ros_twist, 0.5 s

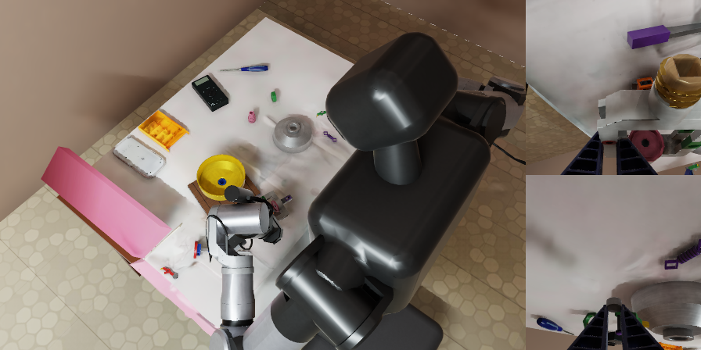R 334 -412 63, 49 15 -86, -45 89 -10, 13. L 237 21 72, 1 -44 -90, 94 -30 16, 13. Camera -42 415 1153, 32 -39 -86, -78 -62 -1

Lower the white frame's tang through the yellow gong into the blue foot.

right_twist: {linear: {x: 0.034, y: 0.069, z: 0.043}, angular: {x: -0.24, y: -0.11, z: 0.34}}
right_gripper: {position: 0.000}
left_twist: {linear: {x: 0.102, y: 0.009, z: 0.050}, angular: {x: 0.16, y: -0.38, z: -0.05}}
left_gripper: {position: 0.000}
